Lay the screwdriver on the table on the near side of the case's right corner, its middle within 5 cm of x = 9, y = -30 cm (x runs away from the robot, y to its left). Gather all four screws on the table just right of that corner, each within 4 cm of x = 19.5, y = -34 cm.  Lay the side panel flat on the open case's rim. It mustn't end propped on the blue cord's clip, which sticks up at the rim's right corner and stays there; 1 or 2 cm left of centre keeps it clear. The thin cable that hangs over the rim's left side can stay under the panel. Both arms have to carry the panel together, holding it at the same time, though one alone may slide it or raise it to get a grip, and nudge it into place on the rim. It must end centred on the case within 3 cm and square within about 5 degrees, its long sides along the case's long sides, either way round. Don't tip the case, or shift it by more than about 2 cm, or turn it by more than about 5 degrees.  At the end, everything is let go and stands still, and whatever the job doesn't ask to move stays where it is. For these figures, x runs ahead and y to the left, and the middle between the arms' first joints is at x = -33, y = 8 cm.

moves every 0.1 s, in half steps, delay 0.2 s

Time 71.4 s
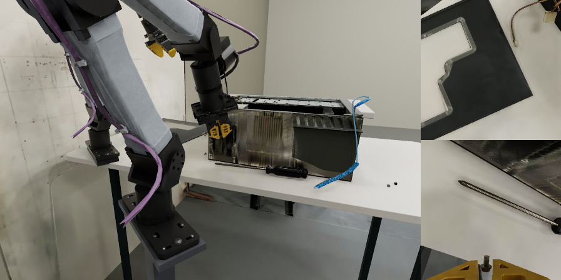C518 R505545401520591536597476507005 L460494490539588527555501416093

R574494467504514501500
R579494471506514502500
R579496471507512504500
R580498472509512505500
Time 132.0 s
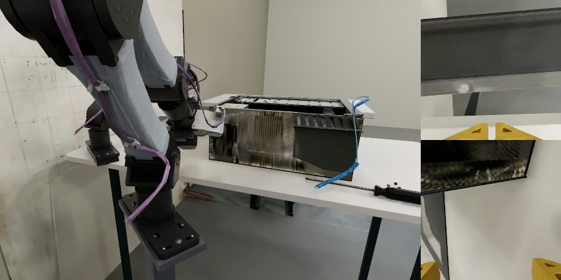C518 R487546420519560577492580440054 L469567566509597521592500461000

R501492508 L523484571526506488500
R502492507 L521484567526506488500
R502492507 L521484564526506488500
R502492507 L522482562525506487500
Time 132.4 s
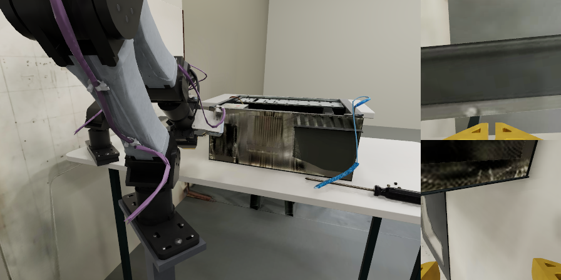C518 R487546420519560578492580440054 L469568569510596524592500460000

R502492507 L524484564525504487500
R502492507 L523484558523504489500
R501492508 L523482550521504489500
R499492507 L524478545521506489500
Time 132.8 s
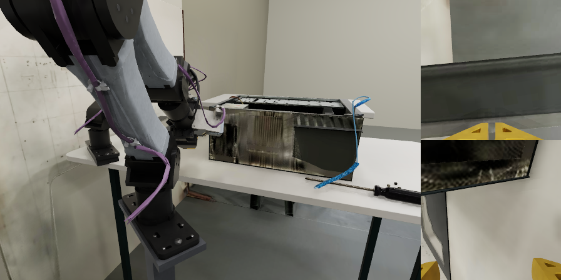C518 R487546420519560578492580440054 L469568572511596527592500460000

R500492506 L524476545521506489500
R500492506 L523476544521504489500
R499492504 L523476544521504489500
R498492506 L523476544521504489500
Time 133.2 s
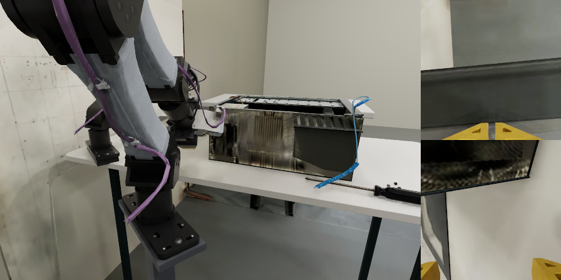C518 R487546420519560578492580441054 L469569573511596527592500460000

R499492504 L524478542519504490500
R499492504 L524476542519504490500
R499492504 L524476542519504490500
R500492503 L521478540519504490500
R502492504 L521482537518504492500
R502492504 L521482537516504490500
R499492504 L521482537516504490500
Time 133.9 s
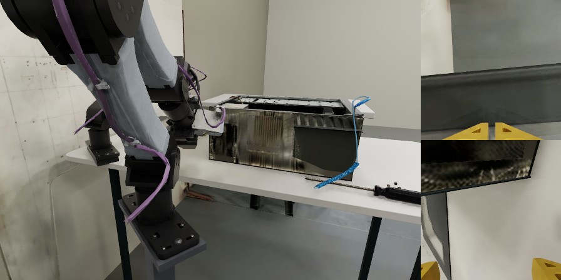C518 R487546420519560578492580441054 L470568574512595528592500460000

R499492504 L521482537518504492500
R499492504 L521482537516504490500
R499492504 L521482537516504490500
R499494504 L521482537518504492500
R499492504 L521482537518504492500
R499492504 L521482537516504490500
R499492504 L521482537516504490500
R499494504 L521482537518504492500
R499492504 L521482537518504492500
R499492504 L521482537516504490500
R499492504 L521482537516504490500
R476486521497500503500 L522494535518504492500
R453478541493498505500 L525506535518506492500
R441468555492500506500 L526518534516506490500
R444468557490506505500 L525518532516506490500
R449476549488512505500 L526514534516506490500
R453480544485512505500 L526510534516506490500
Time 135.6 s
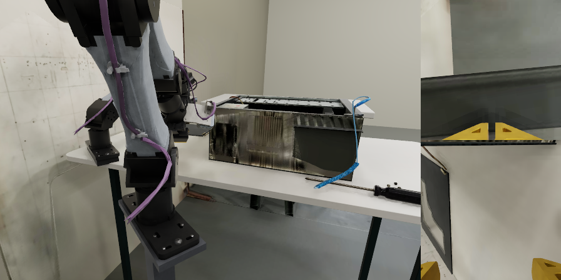C518 R479543428514562577493579439054 L470570574512595528592500460000

R459488549485510502500 L526512531516506490500
R466492553486508501500 L522516527515506492500
R469498556487506499500 L520520523514506493500
R478502564493502499500 L520516520512506492500
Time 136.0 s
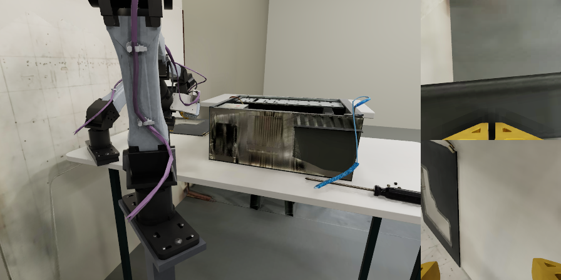C518 R469539438513565575490576436054 L470571575513595530592500460000

R486504570 L518510519511506494500
R490506574499498499500 L518506516511506494500
R498502584504498501500 L516506512510506495500
R501500589509498502500 L515508508507506495500
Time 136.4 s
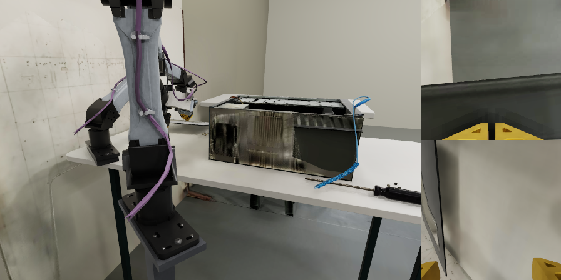C518 R465540450513568572489573433054 L471573576514593533592500460000

R506500593511498502500 L515506508505504497500
R507502594516500500500 L515502508505504497500
R508504597517500499500 L513502506505506497500
R508504597518502497500 L512502508505504497500
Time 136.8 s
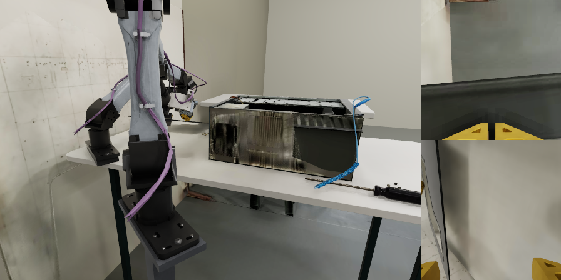C518 R465542462513566574488575436054 L471574576514593533592500460000

R508504600522504496500 L512504505505504497500
R510502600525506493500 L512504505505506497500
R513502597526510491500 L512506505505506497500
R517502595528512490500 L510504504505504497500
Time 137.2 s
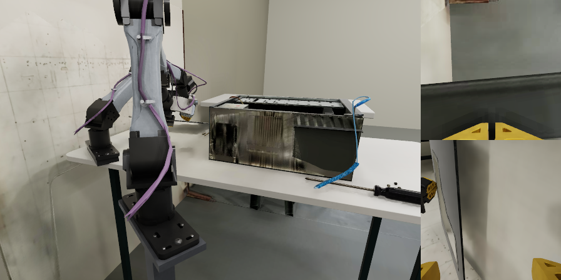C518 R465545476514560579486580442054 L471574576514593534592500460000

R518500588528514490500 L511502502505504497500
R518498577525514490500 L511500502503506497500
R517496563521512489500 L511496502503506497500
R513494552519510490500 L511494502503504497500
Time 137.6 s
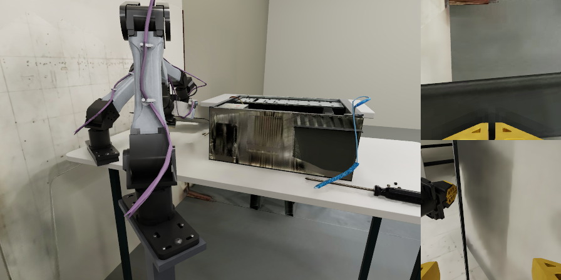C518 R465549490520549585485587453054 L471576577515593534592500460000

R511494545515508492500 L511496502503504497500
R509498538512506492500 L511496502503506497500
R508500531509506492500 L511496502503506497500
R507502525507506493500 L511496502503504497500
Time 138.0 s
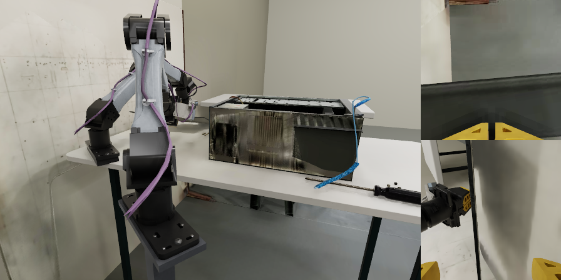C518 R466548497524542588485591461054 L471576577515593534592500460000

R505504518504504493500 L511498502503504497500
R505504512502502494500 L511500502503506497500
R505504510501502493500 L510502501503506497500
R503506508500502494500 L511506499503506497500
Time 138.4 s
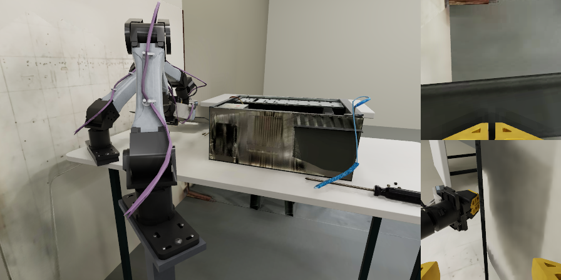C518 R467548499526539588485592464054 L471576577515593534592500460000

R503508508498500493500 L511508499503506497500
R503508508498500493500 L510510498503506497500
R503508508498500493500 L508508497
R502508507 L508508497503506497500
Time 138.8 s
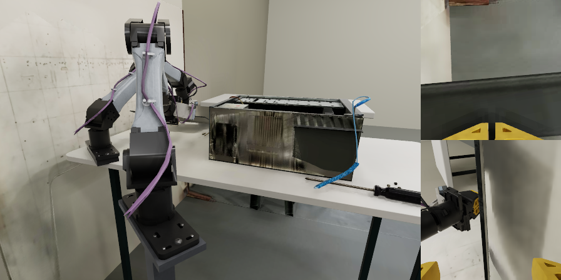C518 R467548499527538589485592465054 L471577577515592535592500460000

R502508507 L510502498
R502508507 L510496498503504497500
R502508507 L511492499503504497500
R503508508 L510494498
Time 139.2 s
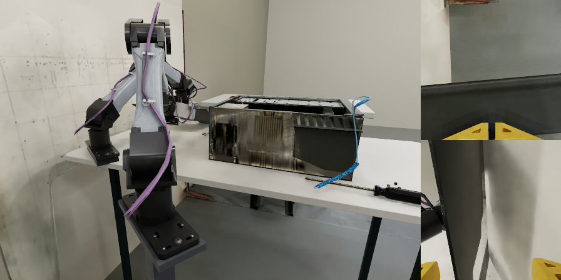C518 R467548499527538589486592464054 L471578576515592535592500460000

R503508505 L508494497
R503504503 L510494495
L508494497
L508494497
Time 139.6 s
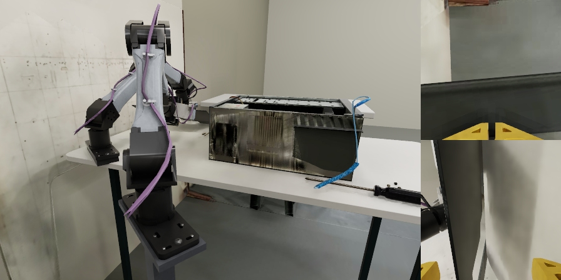C518 R467548500527538588487592464054 L471578577515592535592500460000

L508494497
L510494495
L508494497
L508494497
L508494497
L508492497
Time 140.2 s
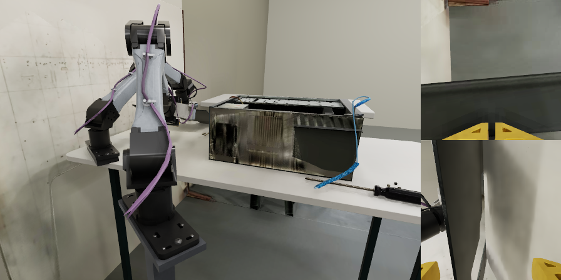C518 R467549500528538588488592464054 L471579577515592536592500460000

L507492498
L507492498
L507492498
L508492497
L508494497
L507492498
L504494498
L505494497
L505492497
L505492497
L506490500
L506490500
R504482511492500503521 L507490498
R507464519483502507521 L507490498
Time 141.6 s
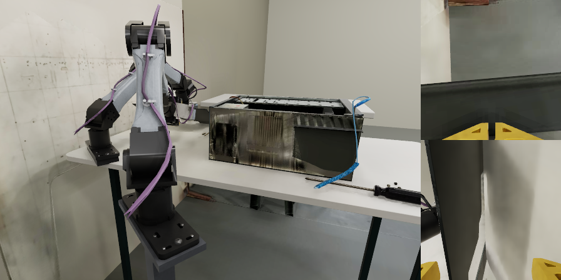C518 R467549500528538588488592464054 L471579577515592535592500460000

R509454526475502510511 L507490498
R515464519468502512500 L506490500
R517504507468500509500 L504490498
R515542498469500508500 L506490500
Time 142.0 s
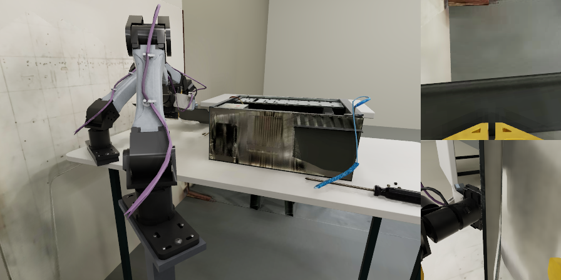C518 R467538506528538588487592464074 L471579577515592535592500460000

R514582505471498506500 L507490498
R514596518475498507500 L507490498
R519584533481498507500 L506490500
R521568540488498508500 L506490500
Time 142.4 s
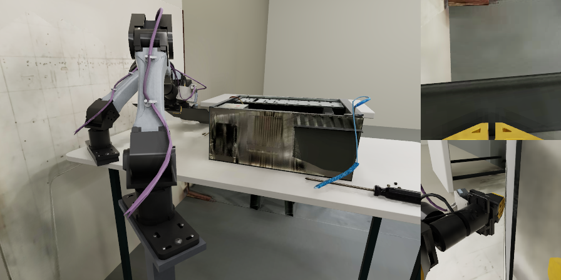C518 R470539511528546584485589457074 L471579577515592535592500460000

R519548538492498506500 L507490498
R515540534492496506500 L507490498
R508532518490496505460 L506490500
R503526503490496505460 L506490500
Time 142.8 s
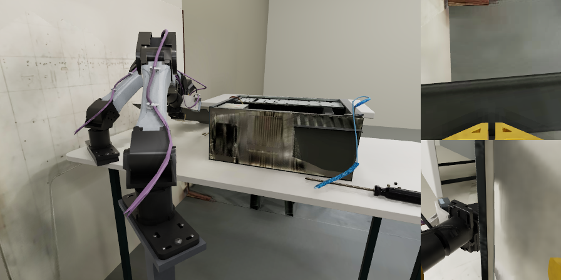C518 R473546519529547584484588456074 L471579577515592535592500460000

R502522491489496504460 L506490500
R501520490489496504465 L507490498
R501520490489496504475 L507490498
R502518491490496505500 L506490500
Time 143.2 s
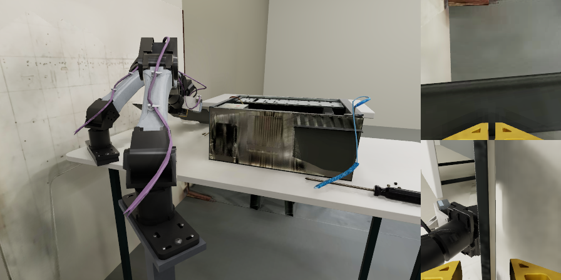C518 R473547520528547583484588456004 L471579576515592535592500460000

R502510494493496502500 L504492498
R502508494493496502500 L504492498
R502510494493496502497 L501492499
R502510494493496502497 L497492500
R502508494493496502497 L494492500500498500500
R502508494493496502497 L497488500
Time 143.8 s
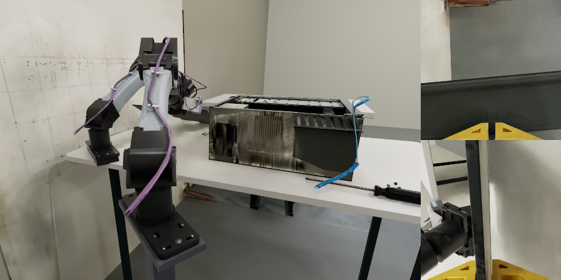C518 R473548520528549583483587454004 L471579577515592536591500459000

R501508496493496502497 L499484499
R502508494493496502497 L500480497
R502508494493496502497 L500476497
R502510494493496502497 L500462497
R502508494493496502497 L500448497
R502508494494496500497 L501420501
R502508494494496500497 L503396505
R502508494494496500497 L490384496513512501500
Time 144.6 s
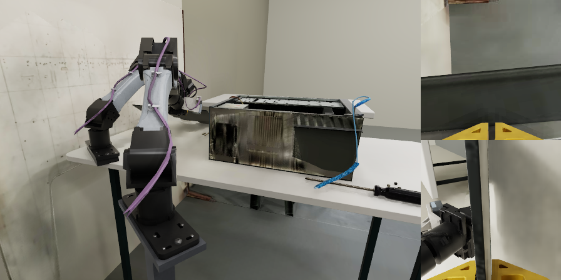C518 R473548520528549583483587454004 L470577575514594532591501459000

R502510494493496502497 L478382486526526501500
R502510494493496502497 L481400491528526501500
R501508496494496500497 L482396508540532498500
R501508496494496500497 L483396522551536494500
